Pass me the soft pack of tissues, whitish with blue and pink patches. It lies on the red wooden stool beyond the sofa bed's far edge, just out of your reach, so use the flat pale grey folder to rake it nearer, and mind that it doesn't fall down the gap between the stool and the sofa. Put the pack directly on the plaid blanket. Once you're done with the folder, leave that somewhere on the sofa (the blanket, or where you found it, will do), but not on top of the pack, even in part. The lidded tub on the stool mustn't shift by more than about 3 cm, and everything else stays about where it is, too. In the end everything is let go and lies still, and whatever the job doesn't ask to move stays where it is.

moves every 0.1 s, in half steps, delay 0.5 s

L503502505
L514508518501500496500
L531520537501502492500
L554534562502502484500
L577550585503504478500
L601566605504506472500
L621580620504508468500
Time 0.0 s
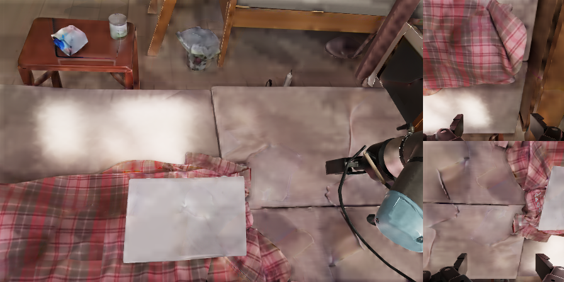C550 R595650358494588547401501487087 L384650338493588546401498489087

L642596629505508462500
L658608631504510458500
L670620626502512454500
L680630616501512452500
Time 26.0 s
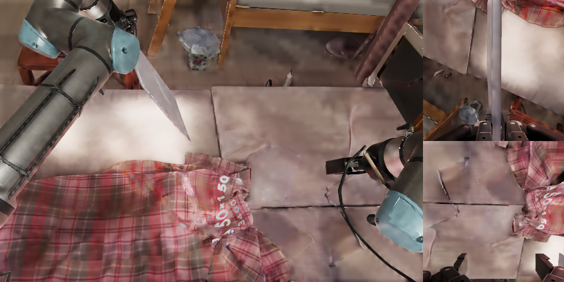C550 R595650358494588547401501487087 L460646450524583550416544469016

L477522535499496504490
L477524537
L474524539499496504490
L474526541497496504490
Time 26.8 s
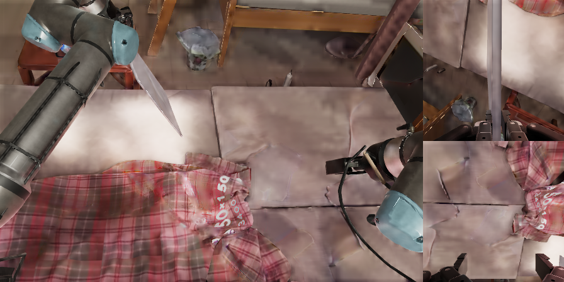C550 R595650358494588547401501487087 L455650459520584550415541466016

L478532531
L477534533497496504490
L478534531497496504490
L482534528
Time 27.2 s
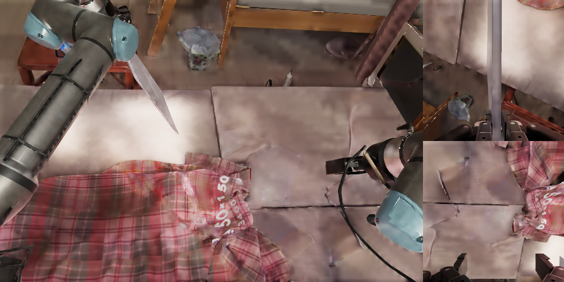C550 R595650358494588547401501487087 L452652463518585550415539465016

L485536524499496504490
L487534520
L488534516
L490532515500498502490
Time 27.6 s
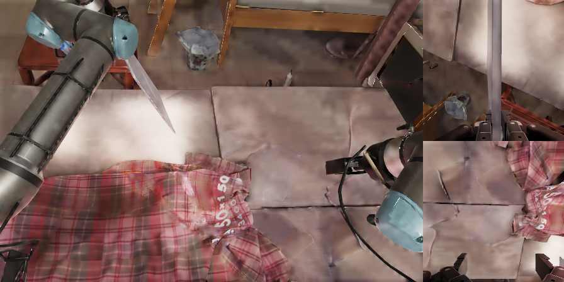C550 R595650358494588547401501487087 L450655466517585550415538463016

L490532513498498502490
L492528511
L492526511
L493522509498498502490
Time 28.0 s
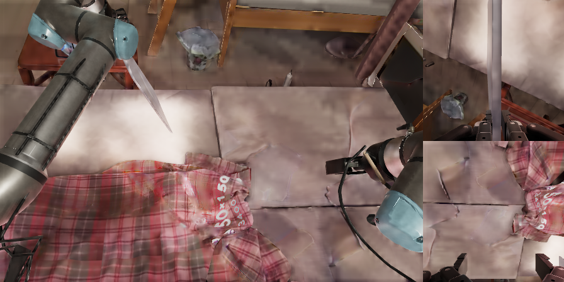C550 R595650358494588547401501487087 L448658469515585550415537462016

L495522509
L495522507
L495520507
L495520505500498502490
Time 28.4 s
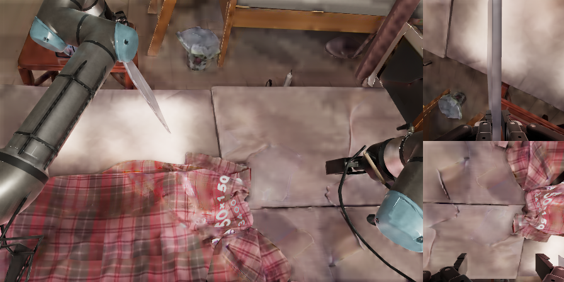C550 R595650358494588547401501487087 L447662470514586549415536461016

L495518505
L495518505
L497516506
L497514506
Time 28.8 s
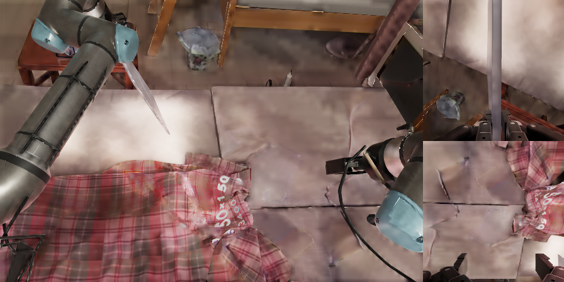C550 R595650358494588547401501487087 L446663471513586549415536461016

L497514504
L497516504
L495516503
L495516505498498502490
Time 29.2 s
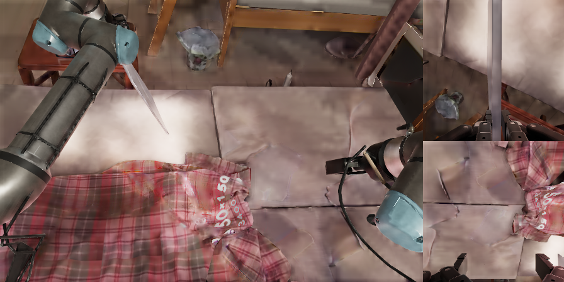C550 R595650358494588547401501487087 L446665472513586549415535460016

L495514505
L497516506
L497514504
L497514504
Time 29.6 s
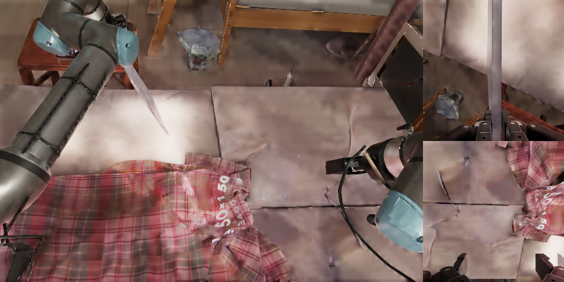C550 R595650358494588547401501487087 L446665472513586549415535460016

L497512504
L497510504
L498510502
L498508502
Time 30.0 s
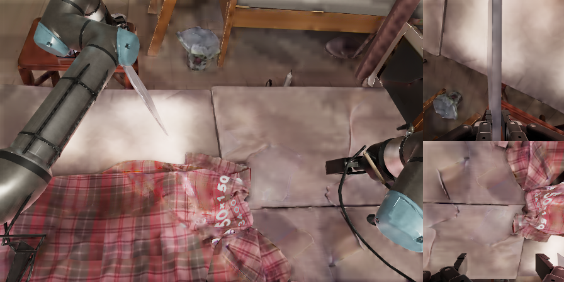C550 R595650358494588547401501487087 L446666472512586549415535460016

L498506502
L498506502
L498506502
L500504502
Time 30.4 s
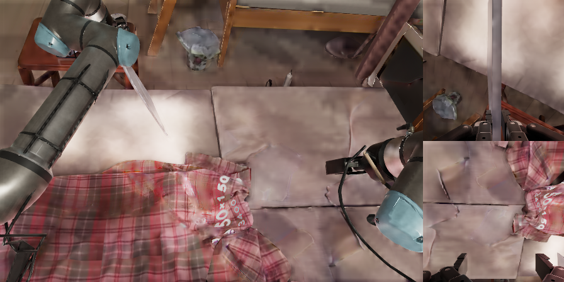C550 R595650358494588547401501487087 L445667473512586549415534459016

hold
hold
hold
hold
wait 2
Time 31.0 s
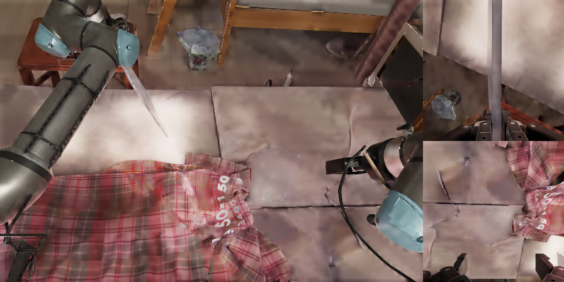C550 R595650358494588547401501487087 L445668473512587549415534459016

hold
hold
L500508498
L500514498502500500490
L500518500
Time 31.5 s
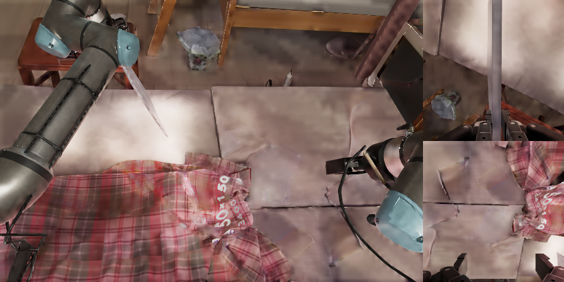C550 R595650358494588547401501487087 L445668473512587549415534459016

L500516500504498503490
L500512500
L500510500
L500508498
L500508498
L500508498
L500508500
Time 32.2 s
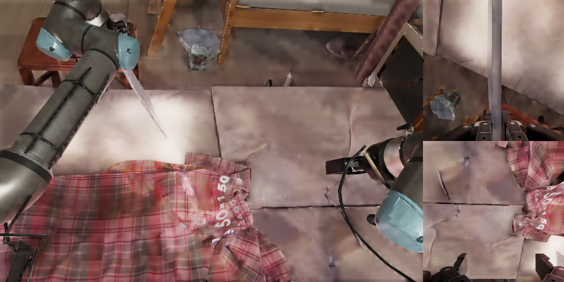C550 R595650358494588547401501487087 L445671473511586549415534459016

L500506500
L500506500504500501490
L500504500
L500504500
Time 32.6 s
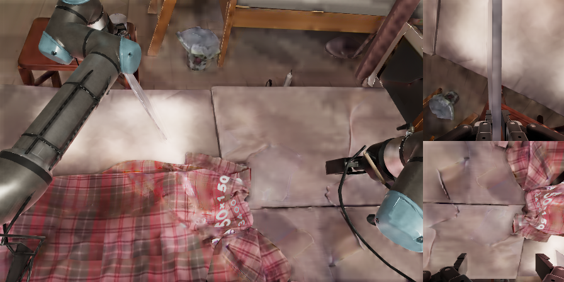C550 R595650358494588547401501487087 L445673473510586549415534459016

L500504498
L500504498
L500506498
L500508498
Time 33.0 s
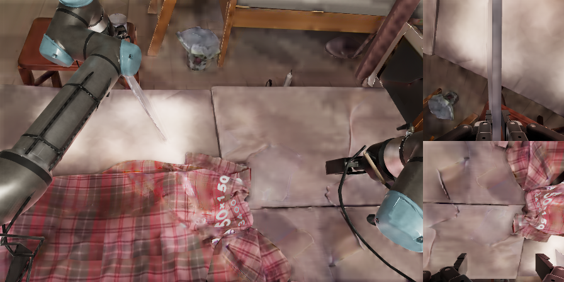C550 R595650358494588547401501487087 L445674473510586550415534459016

L500508498
L502510498
L502512498
L502514498
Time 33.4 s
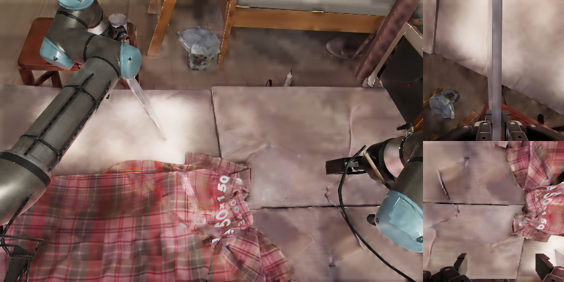C550 R595650358494588547401501487087 L445674473510585551415534459016

L502514498
L502514498
L502514498
L502512498
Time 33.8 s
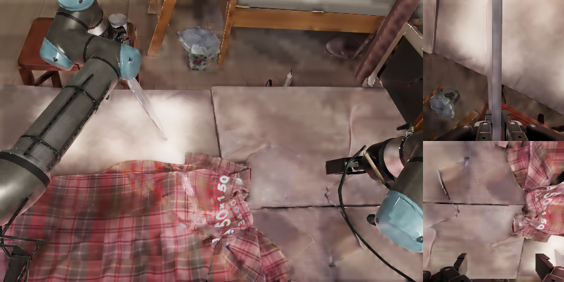C550 R595650358494588547401501487087 L445674473510585552415534459016

L502512498
L503512496
L503512496
L503512496
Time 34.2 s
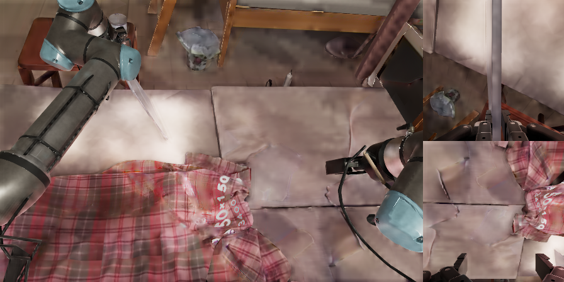C550 R595650358494588547401501487087 L445675473510585552416535459016

L503512496
L502512498
L502512498
L502512498
L502512498
L502512498
L502510498498500500514
L502510498498500500511
L504512499496500499511
L504514499496502499511
L508520497492504497505
L510524497489506492500
L508526485484510488500
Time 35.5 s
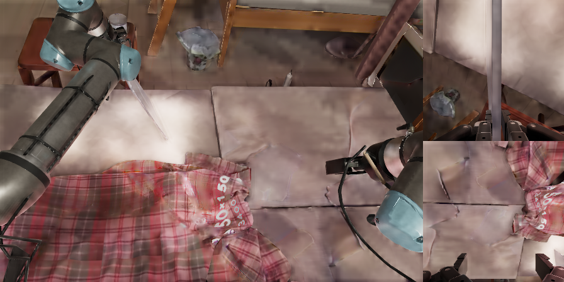C550 R595650358494588547401501487087 L445675473510585552416535459016

L503528476476512481500
L500522474478512481500
L496520467475514478500
L495518463473514476500
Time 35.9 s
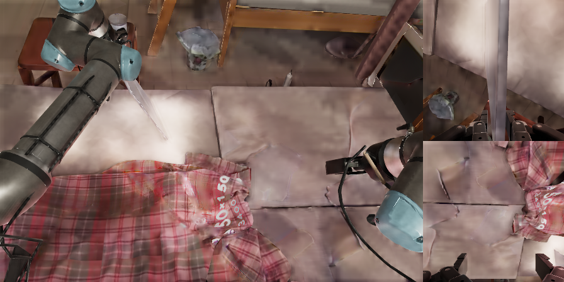C550 R595650358494588547401501487087 L446677473511586550415534459027

L495516465475514478500
L495516465475514478500
L494514467477512479500
L496514469479512479500
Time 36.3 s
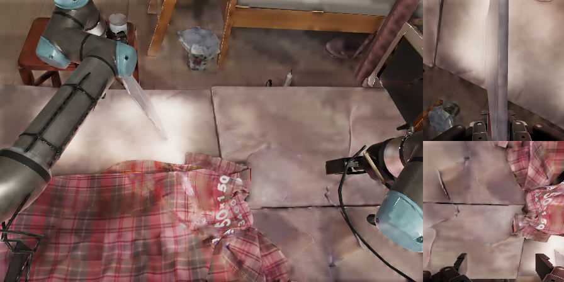C550 R595650358494588547401501487087 L446680470519589541416537460027

L496512473482510481500
L497510477486508486500
L496508483487508488500
L497504490491506493473
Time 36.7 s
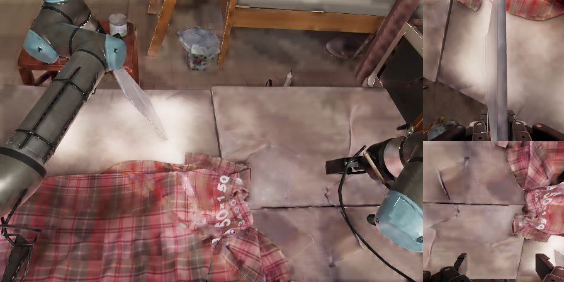C550 R595650358494588547401501487087 L446682466530591530417540460027

L497502494495504495473
L499500496498502498473
hold
L498500500500500500485
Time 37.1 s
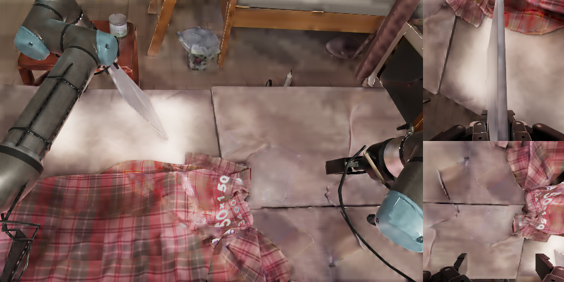C550 R595650358494588547401501487087 L446684463537590522419543461027

L498500500500500500485
L498500500500500500485
hold
hold
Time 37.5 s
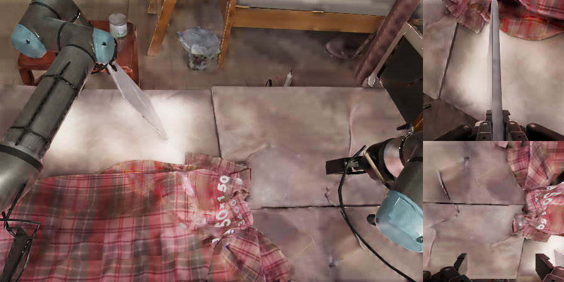C550 R595650358494588547401501487087 L446684462539590519419544461015

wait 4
L492492497503500496490
L485482492503500494490
L485480492503500494490
L481472489505500491490
L479464489506500489490
L481464489506500489490
L485470492505500493490
